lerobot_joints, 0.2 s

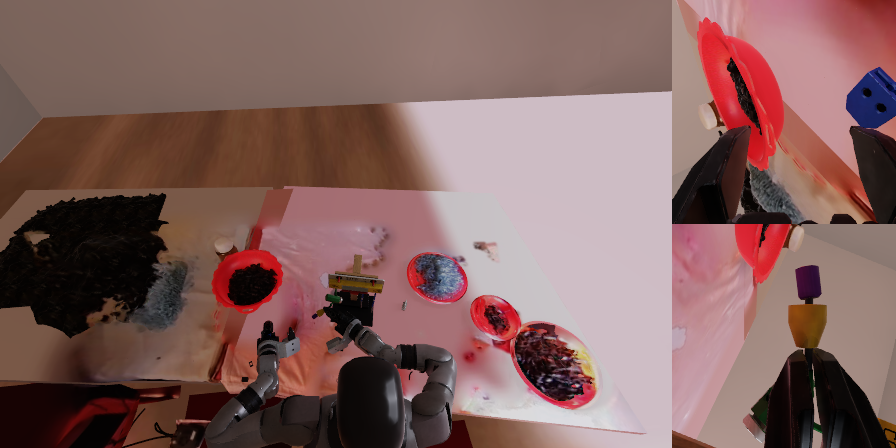R joints -60 -30 76 -17 -54 34 14, 304 103 176, 63 76 -16, -18 33 93, 4. L joints 16 70 -7 -40 32 47 -26, 257 286 96, 76 23 -61, -62 -3 -79, 57. Camera -116 58 1077, 65 3 -76, 6 -100 1
{"right_j1.pos": -60.3, "right_j2.pos": -30.3, "right_j3.pos": 76.4, "right_j4.pos": -17.1, "right_j5.pos": -53.5, "right_j6.pos": 34.1, "right_j7.pos": 13.9, "right_grip.pos": 5, "left_j1.pos": 16.2, "left_j2.pos": 70.2, "left_j3.pos": -7.2, "left_j4.pos": -39.5, "left_j5.pos": 31.6, "left_j6.pos": 47.4, "left_j7.pos": -25.5, "left_grip.pos": 70}

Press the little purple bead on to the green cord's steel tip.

{"right_j1.pos": -65.2, "right_j2.pos": -30.8, "right_j3.pos": 81.5, "right_j4.pos": -16.2, "right_j5.pos": -61.9, "right_j6.pos": 36.6, "right_j7.pos": 22.8, "right_grip.pos": 0, "left_j1.pos": 14.4, "left_j2.pos": 78.0, "left_j3.pos": -2.9, "left_j4.pos": -32.7, "left_j5.pos": 22.3, "left_j6.pos": 35.6, "left_j7.pos": -34.3, "left_grip.pos": 71}
